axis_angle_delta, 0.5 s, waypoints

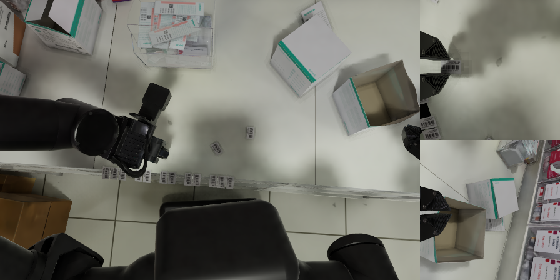R 273 -432 191, 74 35 -57, 42 -91 -1, 3. L 271 141 38, 5 -5 -100, -40 -92 3, 19. Camera 150 5 849, 18 0 -98, -3 -100 0

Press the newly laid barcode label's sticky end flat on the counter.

right position: 0.0 0.0 0.0; rotation: -0.62 0.78 0.08 0.1; gripper: 0.3
left position: -7.7 1.3 -1.8; rotation: 0.13 0.19 0.97 17.7; gripper: 1.5
